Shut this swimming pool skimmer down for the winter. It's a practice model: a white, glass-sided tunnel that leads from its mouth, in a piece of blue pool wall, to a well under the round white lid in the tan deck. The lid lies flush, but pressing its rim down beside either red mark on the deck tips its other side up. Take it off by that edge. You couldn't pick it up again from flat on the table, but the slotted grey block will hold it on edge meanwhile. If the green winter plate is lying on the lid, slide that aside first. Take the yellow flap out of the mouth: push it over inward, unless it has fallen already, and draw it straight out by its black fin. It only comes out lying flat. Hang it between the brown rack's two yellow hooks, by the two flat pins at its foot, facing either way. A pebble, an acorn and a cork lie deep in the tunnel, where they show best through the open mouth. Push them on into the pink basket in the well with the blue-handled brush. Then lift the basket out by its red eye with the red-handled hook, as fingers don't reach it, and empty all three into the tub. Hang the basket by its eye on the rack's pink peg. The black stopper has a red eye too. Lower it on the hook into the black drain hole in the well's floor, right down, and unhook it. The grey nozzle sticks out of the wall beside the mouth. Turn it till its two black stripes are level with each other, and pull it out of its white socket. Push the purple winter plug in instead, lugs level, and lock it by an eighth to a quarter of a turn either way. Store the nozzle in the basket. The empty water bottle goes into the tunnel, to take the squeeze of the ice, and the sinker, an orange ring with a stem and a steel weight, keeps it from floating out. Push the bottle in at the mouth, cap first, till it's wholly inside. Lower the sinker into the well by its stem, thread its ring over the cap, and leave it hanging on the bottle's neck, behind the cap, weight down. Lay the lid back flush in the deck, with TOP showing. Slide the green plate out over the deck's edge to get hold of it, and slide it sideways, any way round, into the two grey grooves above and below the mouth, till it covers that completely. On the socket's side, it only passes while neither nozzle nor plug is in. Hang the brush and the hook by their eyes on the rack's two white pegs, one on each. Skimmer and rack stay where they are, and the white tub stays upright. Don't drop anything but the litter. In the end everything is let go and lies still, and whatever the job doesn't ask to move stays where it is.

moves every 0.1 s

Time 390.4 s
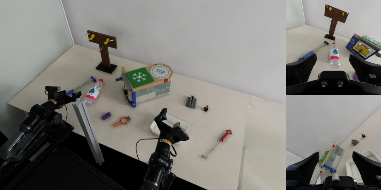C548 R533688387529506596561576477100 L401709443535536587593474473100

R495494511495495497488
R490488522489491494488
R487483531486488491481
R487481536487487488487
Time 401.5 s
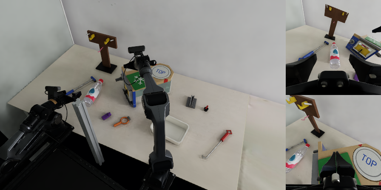C548 R490688478488570570598498519000 L401709443535536587593474473100

R497504512
R497508510
R497507509498501499500
R497505509
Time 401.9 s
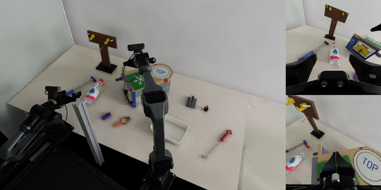C548 R490688481488571570598499518000 L401709443535536587593474473100

R497504509
R497504508
R497506505
R498507502
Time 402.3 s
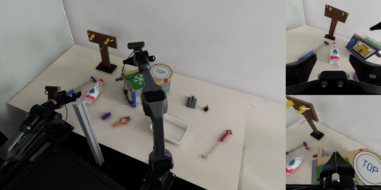C548 R489687483488571570599499517000 L401709443535536587593474473100

R498508501
R498508501
R498507501
R498507501
R498508501
R498508501
R498508501
R498508501
R498508501
R498508501
R499506501
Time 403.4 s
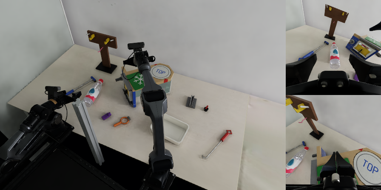C548 R490688484489571569599499517000 L401709443535536587593474473100

R499504501
hold
hold
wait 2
R497514500
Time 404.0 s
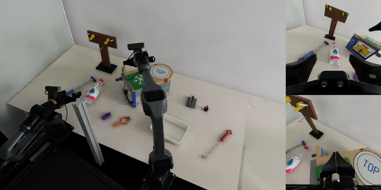C548 R489689484489572569598498517000 L401709443535536587593474473100

R496529500
R496527500
R498523500
R498519501
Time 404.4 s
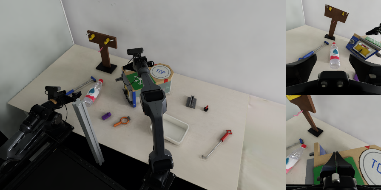C548 R489698483489572568598498517000 L401709443535536587593474473100

R499517501
R499516501
R500511501
R500506500
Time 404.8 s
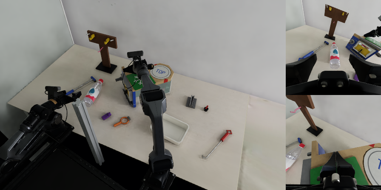C548 R488702483489572569598498517000 L401709443535536587593474473100

R503502492
R507502484
R509502478
R508502478
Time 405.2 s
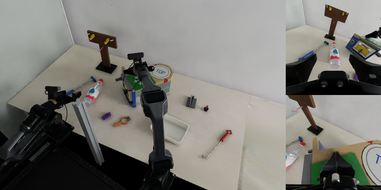C548 R489702479489571569598498518000 L401709443535536587593474473100

R508502480
R508503483
R507503488
R506504493
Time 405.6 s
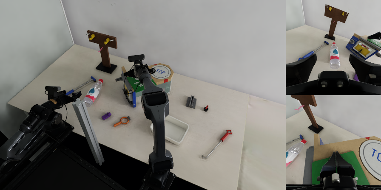C548 R490701475489571570598497518000 L401709443535536587593474473100

R505504495
R505504496
R505504496
R504497497
R503489498
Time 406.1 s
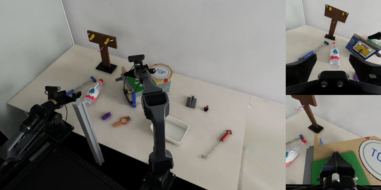C548 R490701475489571570598497518000 L401709443535536587593474473100

R503490498
R503492499
R503494499
R503495499
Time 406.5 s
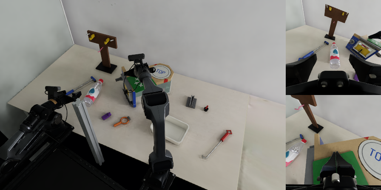C548 R490700475489572569598497518000 L401709443535536587593474473100

R503495500
R503495500
R503495500
R503495500
R503495500
R503496499
R503496500
R503496500
R503496499
R502482501 L513494504498507504488
R501468503 L527488507497514507488
R501471502 L524485507499512506494
R506475494502504505500 L529482510502513505486
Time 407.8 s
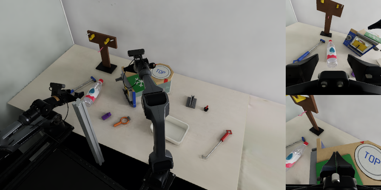C548 R490693476489571569598497518000 L407709444542543580591478464085

R510478485502507509500 L535487511502515506486
R511480485502508509500 L533489510503514505493
R514485483504510511500 L537490510504515505486
R516492479505511512500 L541493510503516505487
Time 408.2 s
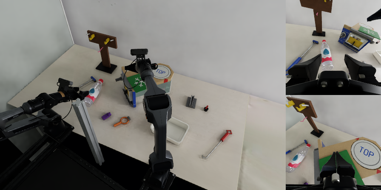C548 R493688470489569571599505510000 L417709447551548572585485450066

R516496479505511512500 L539494509503515504493
R516498478505511513500 L541496509504515504486
R516499477506511514500 L543499510504516504486
R516500478506511513500 L541499510504516503493
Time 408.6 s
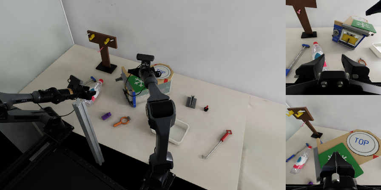C548 R498689462489565575598518499000 L429711449558552563577492436050

R517501478506511513500 L543500510503516502490
R517503477506512513500 L545503509502517502490
R517503477506511512500 L543505509502516502495
R516505477507512513500 L543507509502516502500
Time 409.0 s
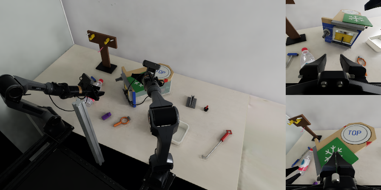C548 R503692454490560579594531488000 L442715452565556552564497423040

R517506477507511512500 L544509509502516502500
R516506478507511512500 L543509509502516501500
R516508480507510511500 L544511509502517501500
R516509481507511511500 L544513508503517501500
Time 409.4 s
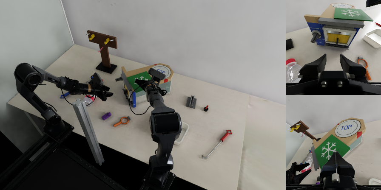C548 R507696447492555583588543480000 L455721454571558540550499413040

R516510481507511512500 L543513508502517501500
R516515483506512513500 L530507505502511499500
R514517485506511513500 L517501502502507499500
R512516488506510512500 L509497501501503498500
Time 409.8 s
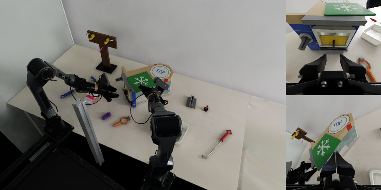C548 R511701441495549587578556473000 L462724456574559532540501408040

R510510493505507508500 L507496502
R508510495504506506500 L506496502
R508512495502506506500 L506496502
R507513495502506506500 L506496502
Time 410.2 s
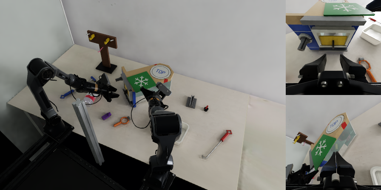C548 R512704440497545589573562471000 L462724456574559532539501408040

R507512495501505505500 L505496502
R506511496501505505500 L505496502
R506510496501504504500 L505496502
R506510495501505504500 L505496502
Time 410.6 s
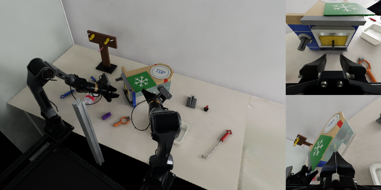C548 R513707439498544590568566469000 L462724456574559532539501408040

R506510495501504504500 L506496502
R505508496501504503500 L505496502
R504505497501503502500 L505496502
R503503498 L505496502
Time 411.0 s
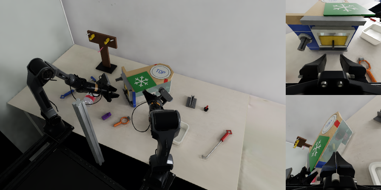C548 R514709438499543590565569468000 L462724456574559532539501408040

R503503498 L505496502
R503504498 L505496502
R502504498 L505496502
R502504498 L505496502
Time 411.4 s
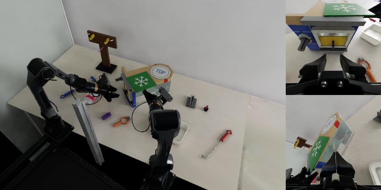C548 R514709438500543590565569468000 L463724456575559532539501408040

R502503497 L505497502
R502503497 L503498501
R502503497 L502499500
R503503498
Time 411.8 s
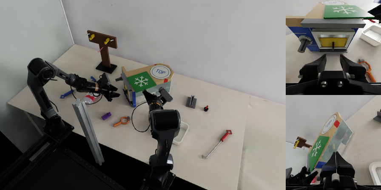C548 R514709438500543590565569468000 L463723456575558532539501408040

R503503498
R503503498
R502503498 L515497506503500493482
R502503498 L527495510505499487482
R503503498 L523494510505499488491
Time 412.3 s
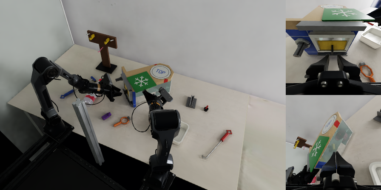C548 R514709438500543590565569468000 L468724457579552533538500407023

R503503498 L521493511504498490500
R503503498 L521495510503499491500
R503503497 L521497509502499494500
R503503498 L518498509502499497500
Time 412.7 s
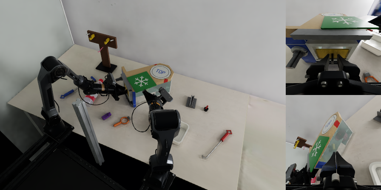C548 R514709438500543590565569468000 L475723460583543534538500408023

R502503498 L515499508
R502503498 L513500507
R503503498 L510502505
R503503498 L505503504
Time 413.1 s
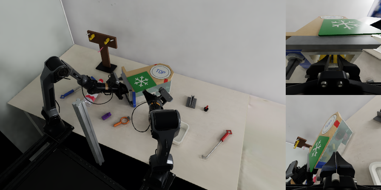C548 R514709438500543590565569468000 L480722462584542535538501407023

R503503498 L504504504
R503503498 L505503504
R502503498 L506503504
R502502498 L506503504
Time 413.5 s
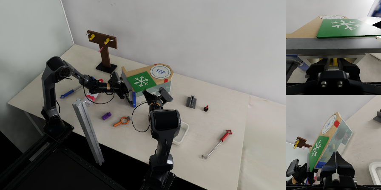C548 R514709438500543590565569468000 L482722463584542535538501407023

R502502498 L503503503
R502502498 L501502503
R502502498 L499502502
R502502498 L499502502
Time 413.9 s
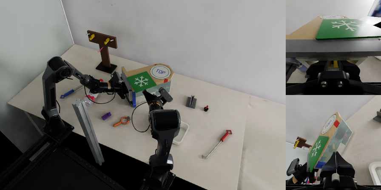C548 R514709438500543590565569468000 L483722463584542535538501407023

R502502498 L499502501
R502502498 L499502501
R502502498 L499503501
R502502499 L499502501
R502501499 L499502502
L498502502
L498502502
L498502501
L498502502
L498502501
L498502501
L498502501
L497505501
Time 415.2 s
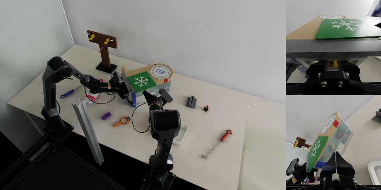C548 R514709437500543590565569467000 L483723463584542535538501407023

L496508501
L496509501
L496509500499498500500
L495509500
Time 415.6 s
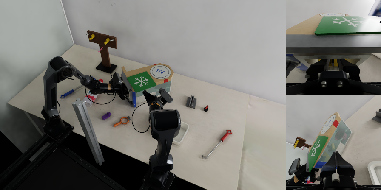C548 R514709437500543590565569467000 L483725464583543535539501408023

L495508500
L496506499
L496504500
L497502500499499500477
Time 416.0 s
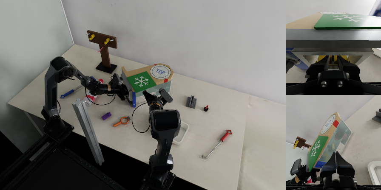C548 R514709437500543590565569467000 L482726464583542536539500408016

L497502500499499500477
L497502500499499500491
L497502500499499500494
L497502500499499500494
L497502500499499500494
L497502500
L497502500
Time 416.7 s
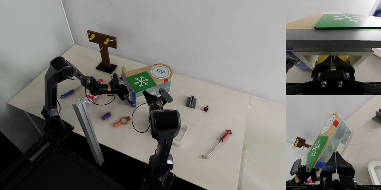C548 R514709437500543590565569467000 L482726463583542536539500408007

L497502500
L498502500
L498502499
L499502499
L499502500
L499502500
L499502500
L499502499
L499502499
L499502500
L499502500
L492501498
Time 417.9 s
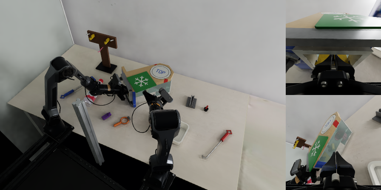C548 R514709437500543590565569467000 L482726463583542536540500408007

L485501496
L477501492
L472502490
L467500487
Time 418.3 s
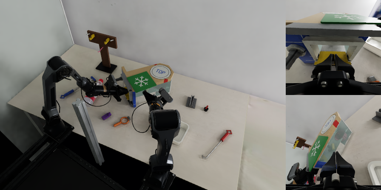C548 R514709437500543590565569467000 L475726461583542536540499409007

L464499485
L462485487498498499494
L462470489496495497494
L471463495492491492494
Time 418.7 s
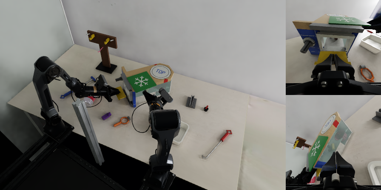C548 R514709437500543590565569467000 L463720457582541539544495410007

L478465501489488489494
L484471506487486488494
L487474509486485487494
L489475512486484487494
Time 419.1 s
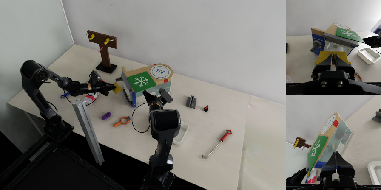C548 R514709437500543590565569467000 L458711458581536546555477420007

L490475514486484486494
L492475515486484486494
L494475516486485486494
L496474518487485485494
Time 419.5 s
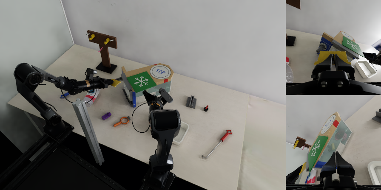C548 R514709437500543590565569467000 L454705463576533555564457437007

L498473518487486485494
L498473518487486484494
L498473519487486484494
L498473519487486484494
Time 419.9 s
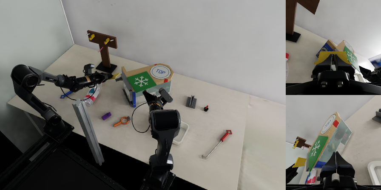C548 R514709437500543590565569467000 L453699469571530563565438456007

L498473519487487484494
L497473519487487484494
L497473519487487484494
L496473520487487484494
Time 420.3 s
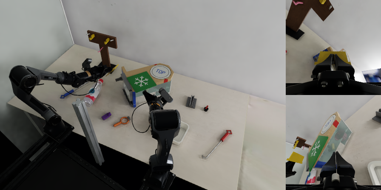C548 R514709437500543590565569467000 L452693476565529570559422478007

L496473520487487484494
L495474520486487483494
L494474521486487483494
L493475521487488483494
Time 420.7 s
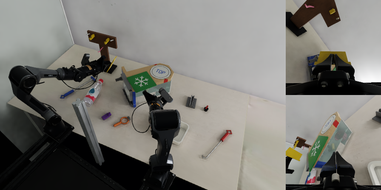C548 R514709437500543590565569467000 L451687482559530575546411500007

L492475521487488483494
L492476521487488483494
L492477521486488484494
L492479522486489483494
